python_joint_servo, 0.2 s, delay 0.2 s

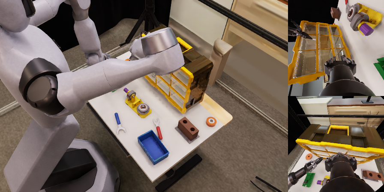R joints -128 -64 74 106 144 3 36, 586 -69 243, 63 12 -77, 18 -98 -1, 0. L joints 154 71 -44 -89 -36 11 -63, 565 79 100, 77 -54 -35, -29 19 -94, 28. Camera -55 -728 1128, 38 50 -78, 79 -61 0
right.servo_j([-2.231, -1.109, 1.297, 1.847, 2.507, 0.048, 0.636])
right.gripper.move(0.000)
left.servo_j([2.695, 1.241, -0.768, -1.557, -0.636, 0.186, -1.101])
left.gripper.move(0.028)

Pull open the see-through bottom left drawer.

left.servo_j([2.694, 1.247, -0.774, -1.527, -0.639, 0.165, -1.081])
